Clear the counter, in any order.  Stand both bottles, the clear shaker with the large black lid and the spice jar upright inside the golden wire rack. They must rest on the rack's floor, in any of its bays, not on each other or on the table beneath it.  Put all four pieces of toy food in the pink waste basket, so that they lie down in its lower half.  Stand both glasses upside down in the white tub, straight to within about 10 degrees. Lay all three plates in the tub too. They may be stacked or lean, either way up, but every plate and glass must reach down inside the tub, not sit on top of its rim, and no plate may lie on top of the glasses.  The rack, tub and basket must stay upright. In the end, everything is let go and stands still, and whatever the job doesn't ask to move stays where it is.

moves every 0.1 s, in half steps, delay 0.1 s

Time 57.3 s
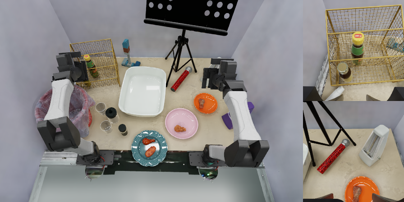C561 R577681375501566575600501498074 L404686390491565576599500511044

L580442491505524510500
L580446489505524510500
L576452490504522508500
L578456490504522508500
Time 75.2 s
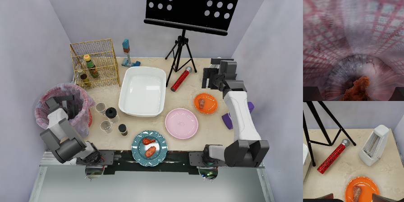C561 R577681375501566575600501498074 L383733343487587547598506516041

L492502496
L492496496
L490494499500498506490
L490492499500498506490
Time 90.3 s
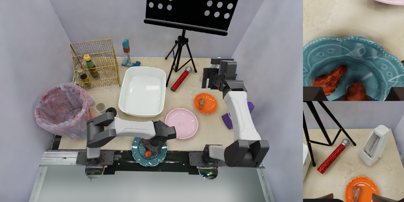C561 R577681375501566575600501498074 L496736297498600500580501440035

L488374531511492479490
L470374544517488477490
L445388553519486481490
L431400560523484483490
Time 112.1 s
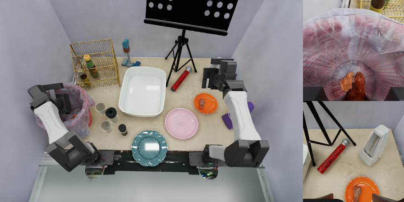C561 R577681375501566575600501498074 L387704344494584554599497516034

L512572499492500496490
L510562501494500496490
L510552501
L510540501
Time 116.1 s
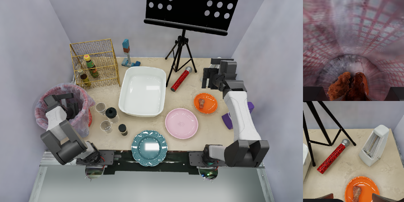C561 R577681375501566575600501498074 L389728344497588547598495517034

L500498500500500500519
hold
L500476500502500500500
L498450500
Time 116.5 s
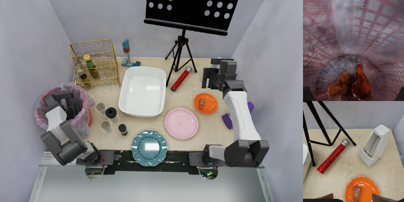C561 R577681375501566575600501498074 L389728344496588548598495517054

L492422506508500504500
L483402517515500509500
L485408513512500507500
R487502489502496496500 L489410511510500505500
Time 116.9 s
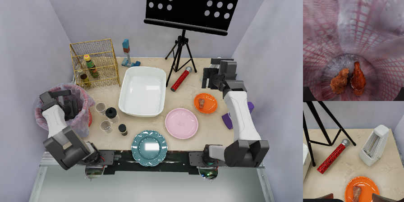C561 R577681375501566575600501498074 L390719342496588548598495517054

R473506476502492492500 L488412509510502503500
R464508466501490488500 L489410511512502503500
R457508454505488484500 L487406511514500505500
R455512445505488480500 L488406509516502505500
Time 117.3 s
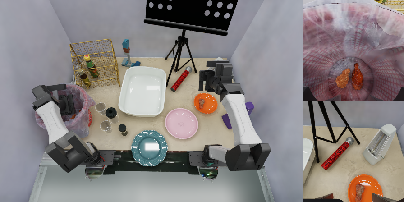C561 R572682372499566575600499503074 L389705343495586550599496517054

R455514443505488478500 L490410507516502505500
R457514444507488476500 L490408505518502505500
R459520440507488476500 L490408505518502505500
R460522440505490476500 L490410505520502507500
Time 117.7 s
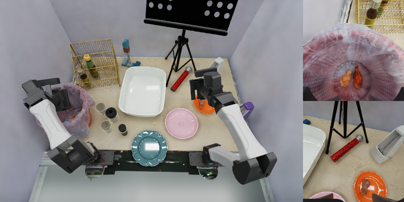C561 R562683363496564577598489514074 L389691343493583555598497517054

R462520440507490476460 L492416506520504507500
R464522440507492476460 L494424504518504505500
R466522440507492478472 L494428502516504503500
R469522442509492477494 L508440500512504503500
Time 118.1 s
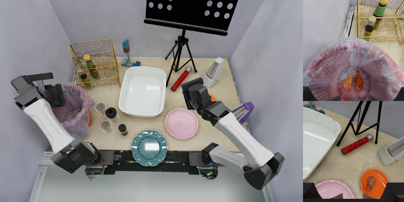C561 R551686353493562578593477527037 L388678343490578562598499517054

R469522442511492477507 L518452499508506504500
R469522444511494479500 L528462496506508502500
R469522444513494479500 L546470491504510502500
R467522446513492479500 L563478486504512504500
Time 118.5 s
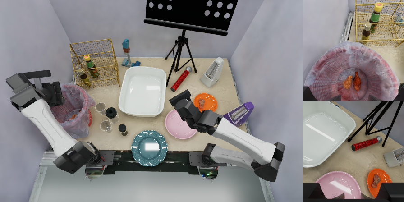C561 R542690340490560579585463538030 L391670342490575565599500515054

R465526448513492479500 L571484480502512504500
R465528448515492481500 L571498474500510502500
R463528446515490483500 L571514472496508498500
R461526446515490485500 L569526472492506496500
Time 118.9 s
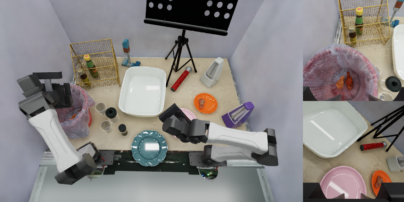C561 R534694330488558581574451546030 L404665339494572569600503505054

R461524444515488485500 L564530468492506496500
R457522442515486489500 L562534466492506498500
R451516443516486493500 L558534465492506498500
R447512441514486495500 L550536467492504498500
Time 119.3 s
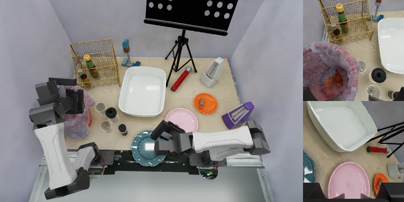C561 R528700320487555582561439551030 L416668334501572570600503495054

R442512437514486495500 L544538469492500496500
R444512437512486497500 L540538472492500498500
R446516435512484497500 L535538474492500498515
R448516433510484495500 L531540476492498498515
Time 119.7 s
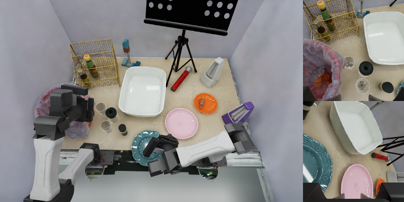C561 R520704308482550584547429553030 L428672327511572569598502483058

R448516433510482493500 L529542478492498498505
R448518429510482493500 L529544478494500498500
R450518427512482491500 L527544478496498498500
R454520429512482491500 L525544481496498500500
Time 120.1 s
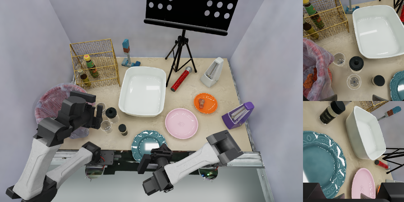C561 R513707298476548585536423553030 L434677323517573567597500475069

R454522429512482491500 L525544483498498500500
R454522429511482489500 L527546482498498500500
R454524429511482489500 L525548483498498498500
R456528428511480487500 L529552480500500498500
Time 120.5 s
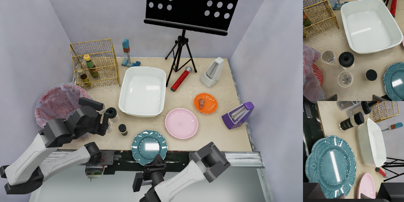C561 R506712284470544585521417551030 L441684318524573564594499466069

R458530428511480487500 L535558476502502498500
R462528438511482487500 L535554480502502498500
R469528454511484487500 L529554486502496498500
R474528467511486487500 L528550492504494498500
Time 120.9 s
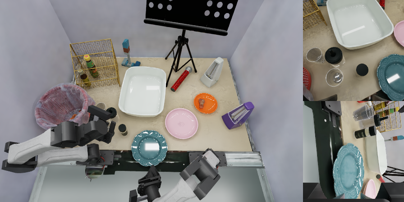C561 R500717274465542584512413549030 L447692314530573561591498458069

R477526475511488489500 L528546492504496498500
R479522479510488491500 L522540495502496500500
R483516483506492494500 L514530497
R488514493504494496500 L510528503500496504500
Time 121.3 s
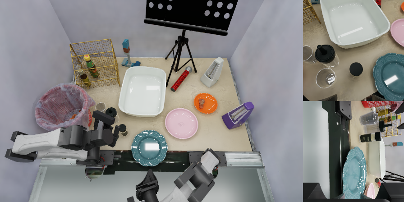C561 R497722270463540584504411545030 L452699311533571562590496457069

R490516501504494498500 L508528508
R492520504504496498500 L504530508500500506500
R499520512506496496500 L500530508500502508500
R501522514508496494500 L500528506500502508500
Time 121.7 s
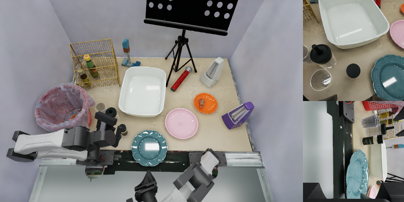C561 R495723269461541583504411546030 L454701312534570563590494458069

R503520516508498492500 L500528506498502508500
R501518516508498494500 L500528504498502508500
R501516516508498494500 L496524502498502508500
R501514516508500494500 L496520498496502508500
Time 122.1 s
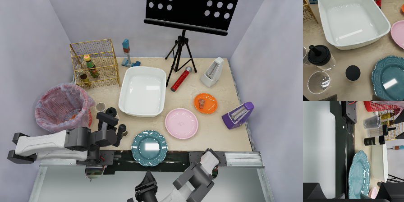C561 R495725269460540582503411545030 L455704313534569564590495458069

R501510514506500494500 L496514498496502508500
R501510512506500496500 L498514498496502508500
R503510510506500496500 L498514500496502508500
R503510510506500496500 L498514500496502506500
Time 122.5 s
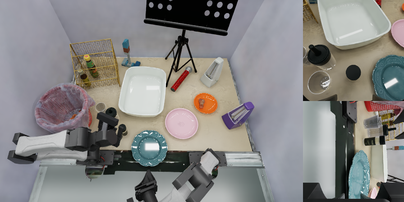C561 R495725270460540582502411545030 L455704313534570564590495457069

R503510510506500496500 L498514498496502506500
R503510510506500496500 L496514498496502508500
R503510510506500496500 L496514498496502508500
R503510510506500496500 L496514498496502506500
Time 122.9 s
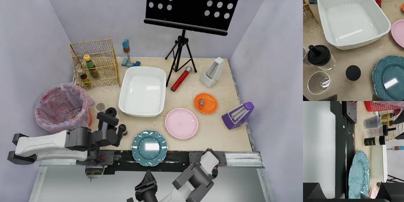C561 R495725270460540582502411545030 L455704314534570563590495457069

R503508510 L496514498496502506500
R500506506 L496514498496500506500
L498514498496500508500
L498514498496500508500
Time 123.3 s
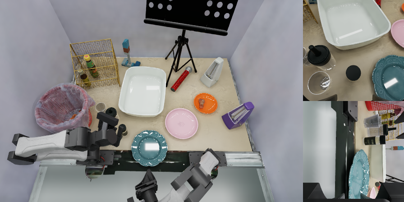C561 R496727271461539583501410543030 L455704314534570563590495457069

L498514498498500508500
L498514498498502506500
L496514498498500506500
L496514500498500506500
L496514500498500506500
L496514500498500506500
L496514498498500506500
L496514498498500506500
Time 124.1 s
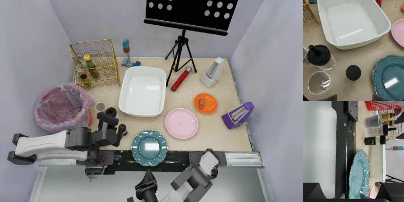C561 R496727271461539583501409542030 L455705314533570563590496457069

L498510500498500506500
L498508500
L498508500
R501504514 L498508498
R502508530498502500500 L498508498
R506508540 L498508498
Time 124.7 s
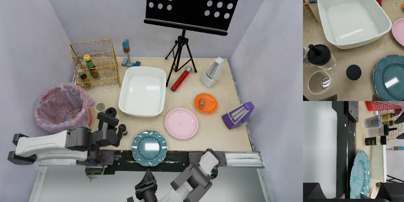C561 R495727271460539583501410543030 L455705314533570563590496457069

R504498540 L498508500
R500488532 L505520514
R498480530 L510530527498500506500
R500478530 L510542533499502510500
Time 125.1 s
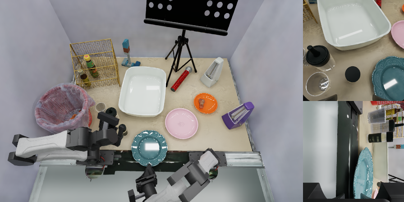C561 R496733279463539584500409542030 L456705315534569564591494459069

R500478532 L508546530497508514500
R501480522 L501538514495510514500
R499480520498498502500 L501536512495512514500
R497484518 L507532514495510510500
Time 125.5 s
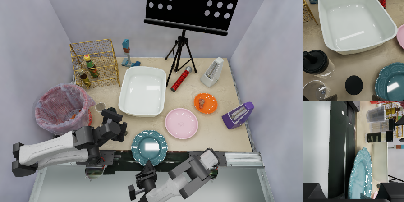C561 R496733283462539584500409542030 L458709320532568566592495461069

R497484518 L507534516495508510500
R501484514 L500530506495508510500
R504486508 L500526504494506508500
R504488504498500500500 L502524506496504506500
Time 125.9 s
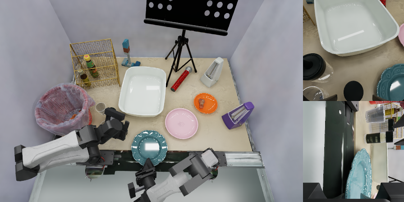C561 R495733286461538584500409541030 L460712323532569565591496458069

R502490502 L503524510496504506500
R504492502 L499526510494504508500
R504494500498500500500 L501526510494504508500
R504496500 L500524506496504506500
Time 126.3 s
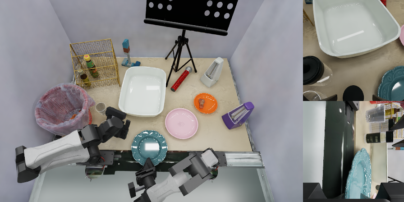C561 R495733286461538584499409541030 L461714325532569565591496459069

R504496500 L498522502496504506500
R504496500 L496520498494504506500
R504496500 L498514498496504506500
R504496500 L498514498496502506500
